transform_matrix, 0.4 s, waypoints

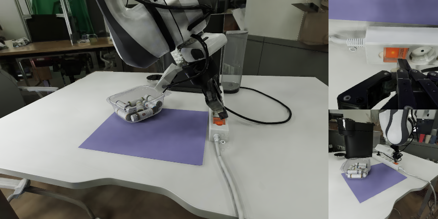R 539 -248 57, 6 -46 -89, 100 9 2, 2. Camera 74 -239 306, 84 28 -46, 30 -95 -5
matrix: -0.073 0.996 0.060 0.539 0.883 0.092 -0.460 -0.248 -0.464 0.019 -0.886 0.057; gripper: 0.002

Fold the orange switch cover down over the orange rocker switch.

matrix: -0.089 0.995 0.045 0.513 0.880 0.100 -0.465 -0.234 -0.467 -0.002 -0.884 0.141; gripper: 0.063
